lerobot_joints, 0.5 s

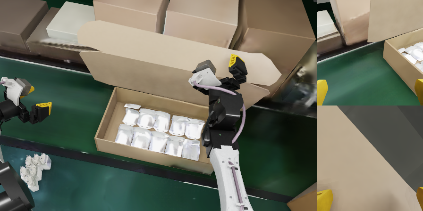R joints 8 105 94 23 2 -51, 569 -131 437, 97 12 21, -8 -66 75, 94. L joints 44 111 96 -32 65 44, 442 424 252, 83 -46 -31, -48 -88 0, 94. Camera 1 -2 950, 59 3 -81, 18 -98 9
{"right_j1.pos": 8.5, "right_j2.pos": 104.6, "right_j3.pos": 93.9, "right_j4.pos": 22.8, "right_j5.pos": 1.6, "right_j6.pos": -50.6, "right_grip.pos": 100, "left_j1.pos": 43.8, "left_j2.pos": 111.4, "left_j3.pos": 96.3, "left_j4.pos": -32.1, "left_j5.pos": 65.3, "left_j6.pos": 44.1, "left_grip.pos": 100}

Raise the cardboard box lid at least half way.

{"right_j1.pos": 6.1, "right_j2.pos": 118.3, "right_j3.pos": 109.8, "right_j4.pos": 19.3, "right_j5.pos": 1.2, "right_j6.pos": -40.0, "right_grip.pos": 100, "left_j1.pos": 43.3, "left_j2.pos": 111.4, "left_j3.pos": 96.2, "left_j4.pos": -31.4, "left_j5.pos": 65.1, "left_j6.pos": 43.2, "left_grip.pos": 100}
